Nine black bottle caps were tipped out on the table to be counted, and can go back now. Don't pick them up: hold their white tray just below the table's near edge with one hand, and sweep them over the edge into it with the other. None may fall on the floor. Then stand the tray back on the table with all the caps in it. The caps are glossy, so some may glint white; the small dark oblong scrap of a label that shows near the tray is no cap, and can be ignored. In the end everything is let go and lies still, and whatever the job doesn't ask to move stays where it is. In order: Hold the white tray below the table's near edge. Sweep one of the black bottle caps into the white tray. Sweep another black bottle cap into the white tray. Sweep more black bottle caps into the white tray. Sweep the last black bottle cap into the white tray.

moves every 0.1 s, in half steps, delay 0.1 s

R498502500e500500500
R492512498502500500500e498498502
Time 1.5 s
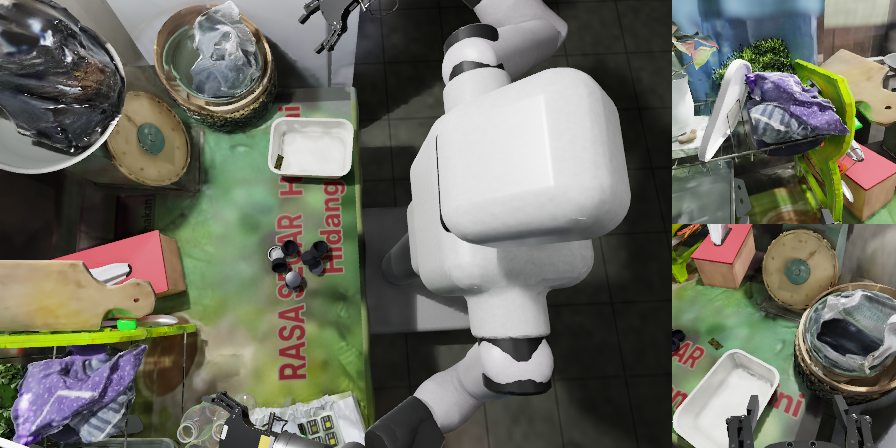C578 R480685391428559464456501590071e596676386 L437682204406527519521504598071e563709217

R482524495506498500500e498496506
R474536489508496500500e496494510
R467546483510496500500e496494512
R463556475510496502500e494492512
R459560465510494502500e494492514
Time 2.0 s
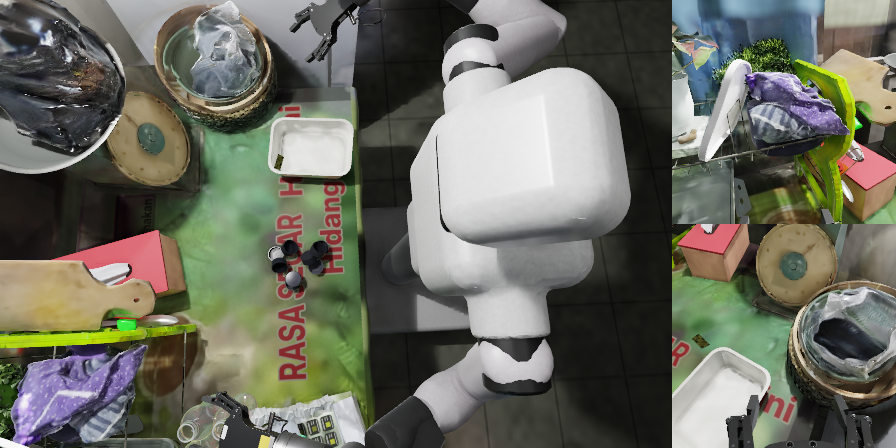C578 R474693390427560468456494589071e595675388 L437682204406527519521504598071e563709217

R460566457510492502500e491490518
R458568446510492506500e489488518
R462570437508494508500e491488518
R471568425506492508500e491486518
R479566417502492510500e489486520
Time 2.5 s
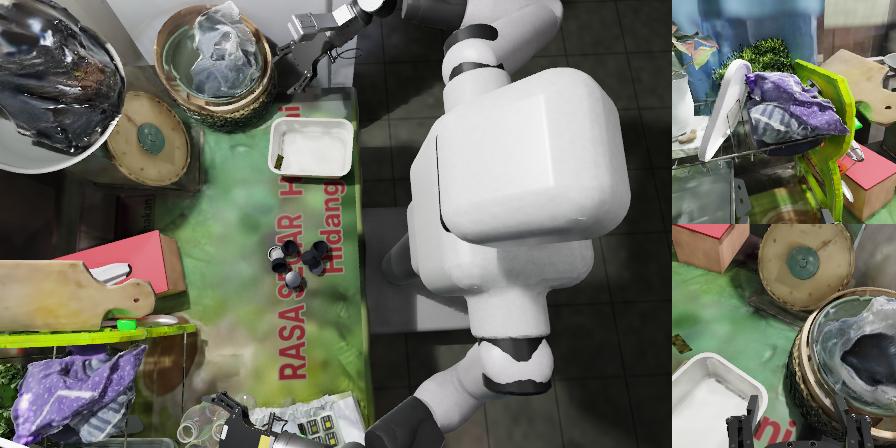C578 R462709379424558471453482587071e593673392 L437682204406527519521504598071e563709217

R487562411500496510500e489486520
R499558406496498510500e489486520
R510550400492498510500e487486520
R521546405490500508500e487486518
R531538407488502508500e487486518
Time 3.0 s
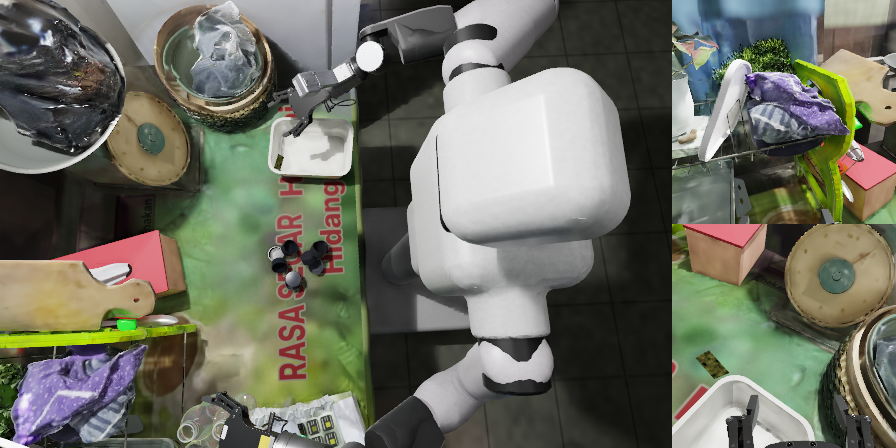C578 R460722359418548470455478587071e590669397 L437682204406527519521504598071e563709217

R541532413486506506500e487486518
R549530424484508503500e487486516
R556524434484508501500e489486516
R560522446484510497500e490486514
R560518454484512495500e490488514
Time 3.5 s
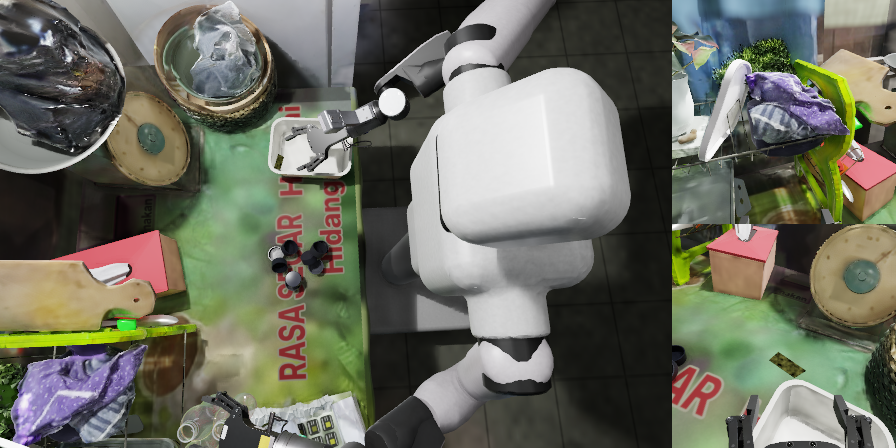C578 R470728341413539472464487592071e588666400 L437682204406527519521504598071e563709217

R557516464484512495500e490490512
R555514472486512494500e492490510
R551512480490510494500e494492508
R541508483490508496500e494494506
R530508489492506496500e496496506
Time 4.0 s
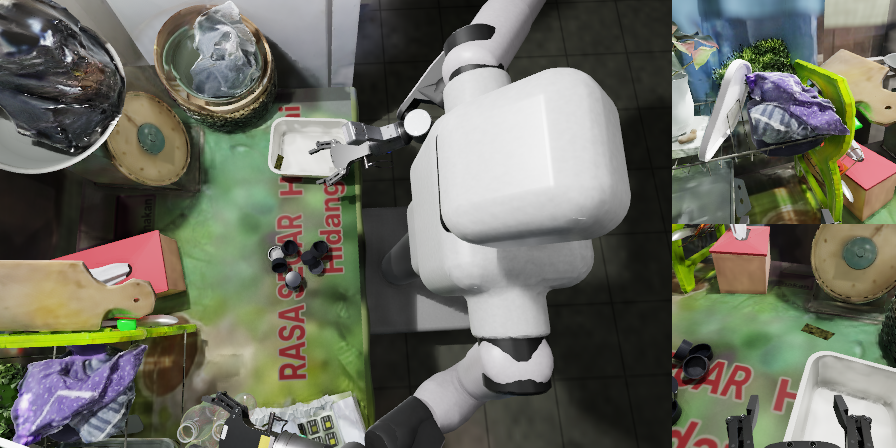C578 R482731335411539477475499597071e586664403 L437682204406527519521504598071e563709217

R520506495496504496500e496498504
R508502498e498498502
R502500498
hold
hold
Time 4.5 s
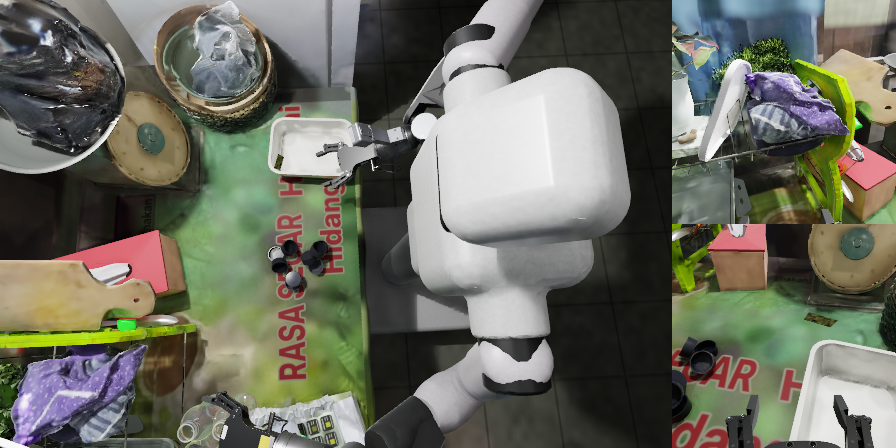C578 R486732334411541479477502597071e586664402 L437682204406527519521504598071e563709217

hold
R502512504504506498500e510510490
R507538518514520494500e531538461
R511560522524532491500e549570426
R510558506526538489500e549588402
R505538484520534491500e536586399
R499516474510522496500e517560425
